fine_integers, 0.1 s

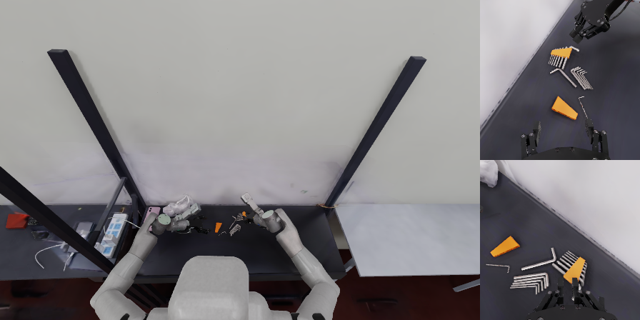R 533 -94 86, 52 42 -75, 66 -75 3, 13. L 490 119 73, 32 -75 -58, -92 -40 1, 70. Camera -62 -34 1151, 70 -2 -72, 0 -100 3
53285,-9406,8583,-25601,-9870,-9969,1307,49016,11935,7340,20206,-13169,10333,7000

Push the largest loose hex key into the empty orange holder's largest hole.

54751,-7453,7724,-25197,-10998,-9335,1208,49956,10412,6650,18832,-14493,9624,7000
